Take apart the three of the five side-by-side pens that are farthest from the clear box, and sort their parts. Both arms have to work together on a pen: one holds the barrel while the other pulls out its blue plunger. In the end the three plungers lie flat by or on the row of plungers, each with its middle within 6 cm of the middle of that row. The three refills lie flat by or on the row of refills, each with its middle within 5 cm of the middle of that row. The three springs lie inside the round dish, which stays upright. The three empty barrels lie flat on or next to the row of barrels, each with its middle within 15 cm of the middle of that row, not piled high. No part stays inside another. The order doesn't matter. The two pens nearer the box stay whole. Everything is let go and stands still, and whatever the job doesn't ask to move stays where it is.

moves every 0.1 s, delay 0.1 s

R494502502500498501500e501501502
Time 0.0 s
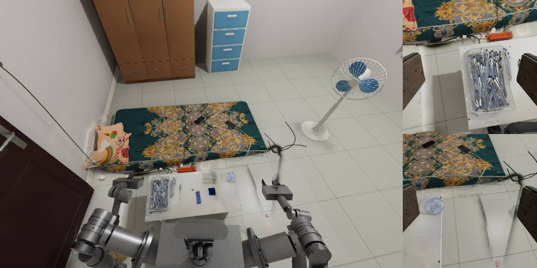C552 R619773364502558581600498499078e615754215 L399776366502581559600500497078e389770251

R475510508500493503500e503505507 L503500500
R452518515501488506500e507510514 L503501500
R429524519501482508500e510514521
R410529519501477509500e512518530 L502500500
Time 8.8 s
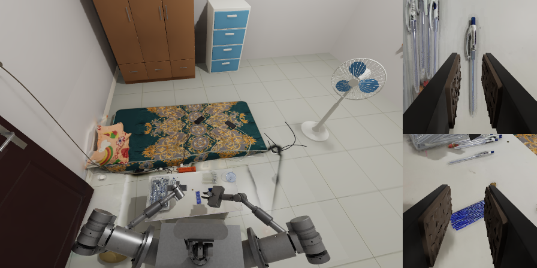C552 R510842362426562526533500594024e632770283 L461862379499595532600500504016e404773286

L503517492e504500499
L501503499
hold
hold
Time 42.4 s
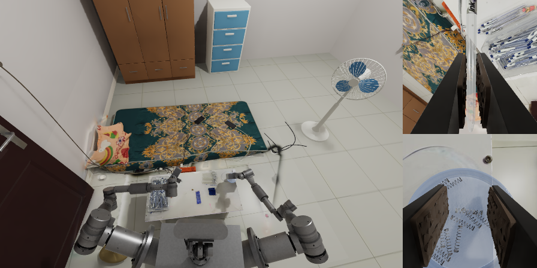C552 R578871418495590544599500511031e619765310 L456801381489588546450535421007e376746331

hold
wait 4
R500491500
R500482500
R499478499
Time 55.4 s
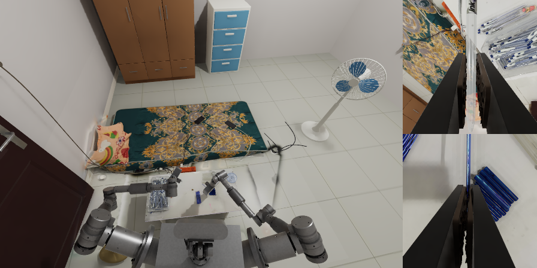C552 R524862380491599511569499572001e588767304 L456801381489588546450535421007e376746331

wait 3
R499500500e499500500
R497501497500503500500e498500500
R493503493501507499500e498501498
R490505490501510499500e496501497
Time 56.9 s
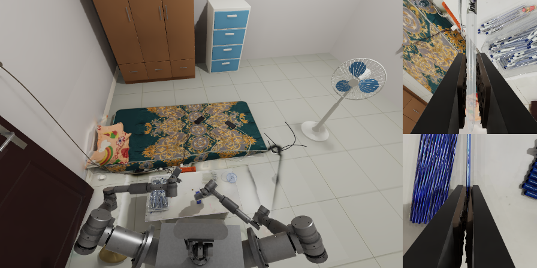C552 R511867366496598522595497532001e584768299 L456801381489588546450535421007e376746331

R485503486503511503500e495500495
R488502489502509503500e496500496
R492502492502507502500e497500497
R495501495501503501500e498500498
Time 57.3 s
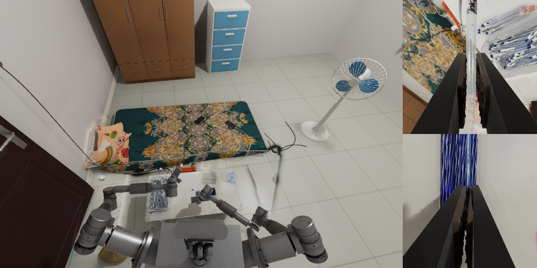C552 R505868361496596526599500516001e582768297 L456801381489588546450535421007e376746331

R498500498e499500499
hold
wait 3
R499504500e497499500
R498511500e494498501
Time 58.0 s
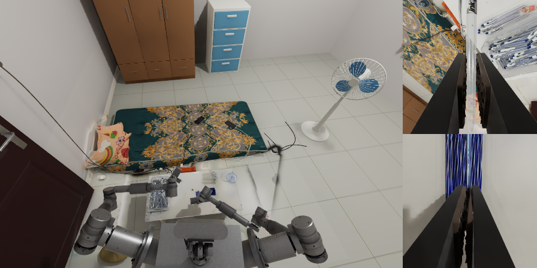C552 R504869360496596527599500515001e582768296 L456801381489588546450535421007e376746331

R499512500e494498502
R500506500e498499501
hold
hold
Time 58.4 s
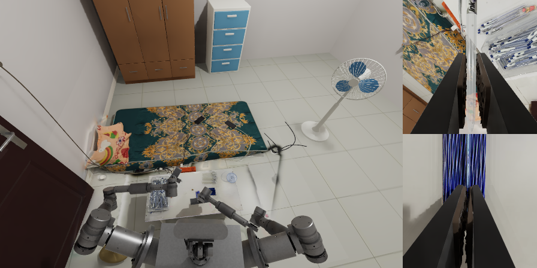C552 R504872360496596527599500515001e580768296 L456801381489588546450535421007e376746331

hold
hold
R500500499500500500524
R500500500500500500524
R500500500500500500512
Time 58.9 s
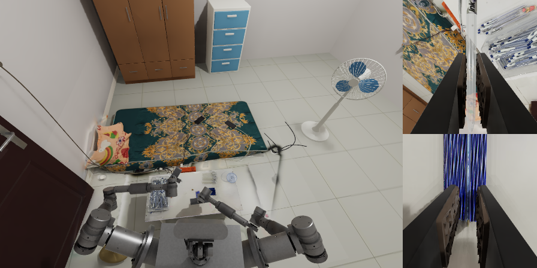C552 R503872360496596527599500515018e580768296 L456801381489588546450535421007e376746331

hold
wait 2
R500491500
R500482500
R501473500
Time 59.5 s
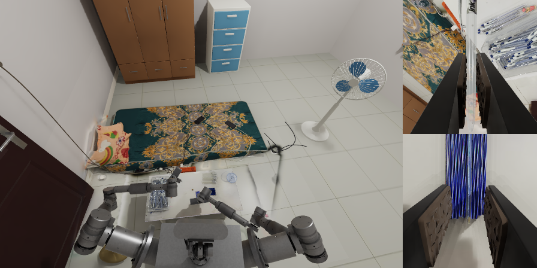C552 R503870359495596527599501515024e581768296 L456801381489588546450535421007e376746331

R501466501
R500480501
R500496500
hold
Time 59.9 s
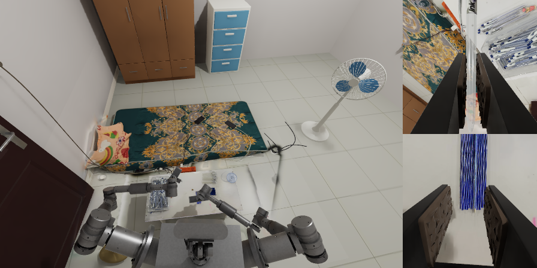C552 R502859360494596527599501515024e583769296 L456801381489588546450535421007e376746331

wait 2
Re501500500
R500501499499498501500e503501500
R499503497498495502500e505502499
R500505495498493502500e508502499
R499506494497492503500e510502499
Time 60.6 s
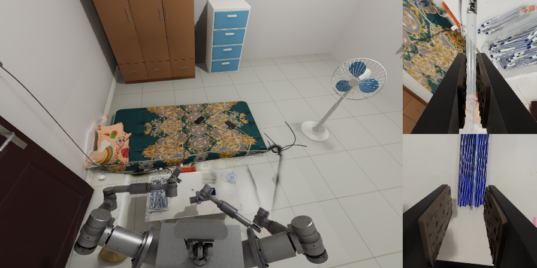C552 R502861358492597525598502520024e585769296 L456801381489588546450535421007e376746331

R499507493497490504500e512503499
R499506492497488505500e515503498
R499506491497487506500e516504498
R499505491498487507500e518504497
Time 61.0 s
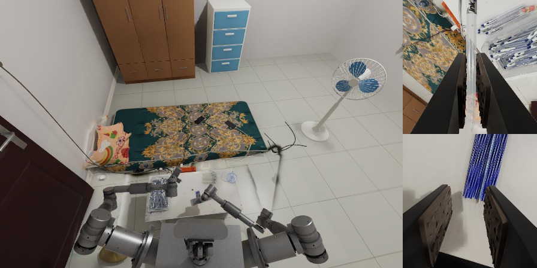C552 R501863355482597518593510536024e590771295 L456801381489588546450535421007e376746331

R500504491499486508500e520504496
R500503492499485509500e521504495
R501501493500486509500e521503495
R502499494502486510500e524503494
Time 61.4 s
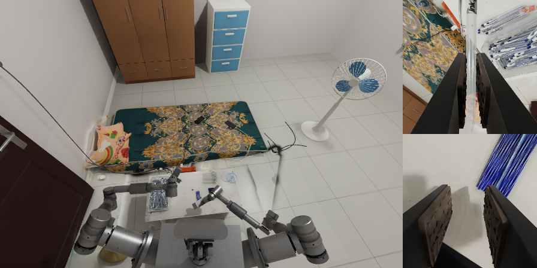C552 R500865352467594511580522556024e598772293 L456801381489588546450535421007e376746331

R503497496504486511500e524502494
R504495496504487511500e524502493
R506494498505488510500e523501493
R507493500507489510500e524500492
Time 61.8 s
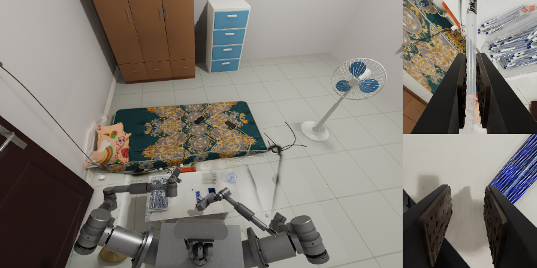C552 R501863350450586508562529573024e608773290 L456801381489588546450535421007e376746331

R509492503508490510500e524500491
R511491504509492509500e524499491
R514490505510493508500e524498490
R515491506510494507500e522498491
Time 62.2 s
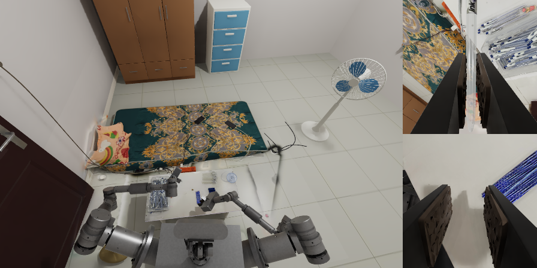C552 R504858352437577511545525585024e618773286 L456801381489588546450535421007e376746331

R515491507509495507500e521497491
R516491507509496505500e520497491
R517492508509497504500e518497492
R517493508510497504500e517496492
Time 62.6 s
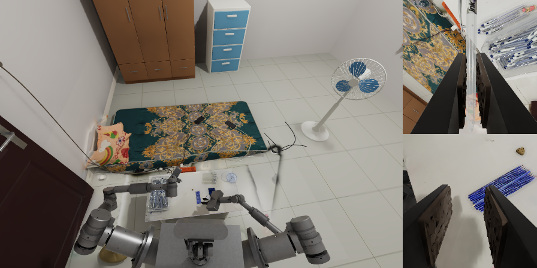C552 R510854355429568517536515592024e627772283 L456801381489588546450535421007e376746331

R516494507509498503500e515497492
R515495507507499502500e513497493
R513496506506500501500e511497495
R511497505504500501500e509497496
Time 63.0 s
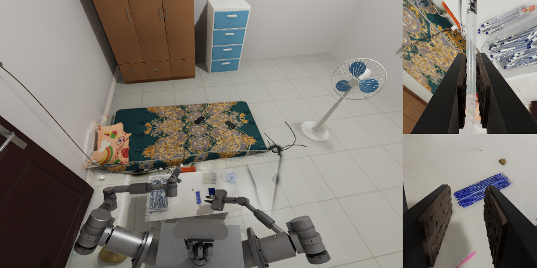C552 R517851358426563523533504594024e633770279 L456801381489588546450535421007e376746331

R508498503503500501500e506498497
R505499502e504499498
R502499501e501500499
hold
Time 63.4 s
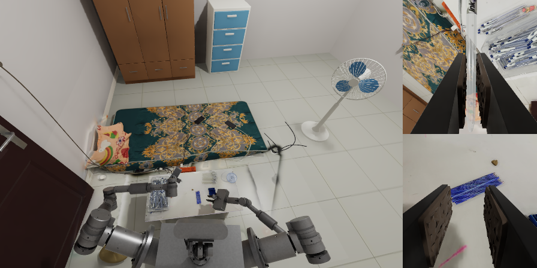C552 R519851359425562525533501594024e635770278 L456801381489588546450535421007e376746331

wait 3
L502502501e501501500
L508508506499499498500e505503500
L517517511498498495500e510506499
L525524515497497493500e516508499
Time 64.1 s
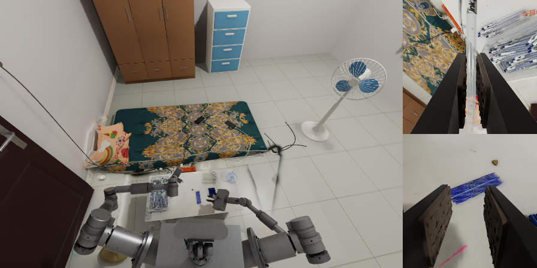C552 R520851359425562525533501594024e635770278 L458805382491589545451535420007e378747331

L531530519496496491500e521510498
L535535521495495489500e525511497
L538539522495494488500e528511497
L540543521495493488500e532511496
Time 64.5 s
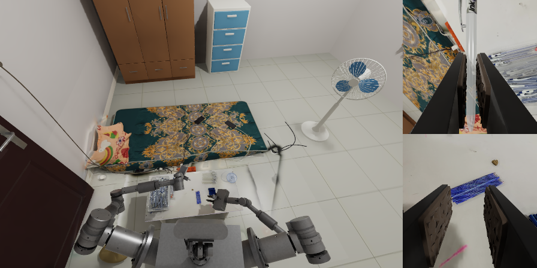C552 R519851359425562525533501594024e635770278 L471819390501592538461536415007e386751329

L540546519494493487500e534511494
L537547516494492487500e533510493
L536547512494492487500e534509492
L533546507494492488500e533508491
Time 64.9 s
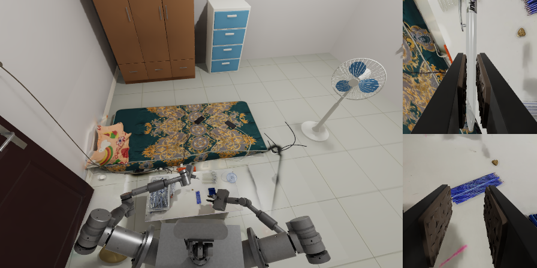C552 R519851359425562525533501594024e635770278 L487839398515594531478534408007e400756327

L529546502495491489500e532507490
L523543498496492490500e529506490
L520539494496493491500e527505490
L515533492496494493500e523503491
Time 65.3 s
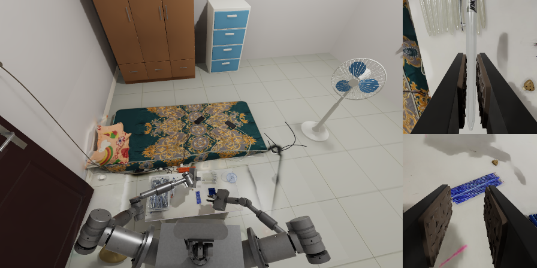C552 R519851359425562525533501594024e635770278 L498859399526593527495529404007e412759322

L512527492497495495500e519502493
L509520493498496496500e514501495
L505511496499498498500e507501497
L502503498e503500499
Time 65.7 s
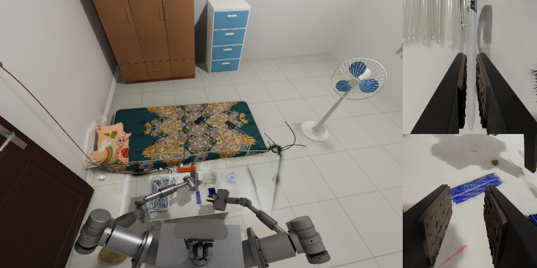C552 R519851359425562525533501594024e635770278 L503869396531592525503525403007e420760320

hold
hold
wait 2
L500503500e502500500
L500510499e506499500
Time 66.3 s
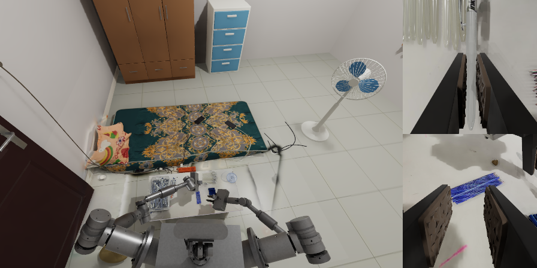C552 R519851359425562525533501594024e635770278 L503870395531592525504525403007e421760319

L500510499e507499500
L500505500e503499500
hold
hold
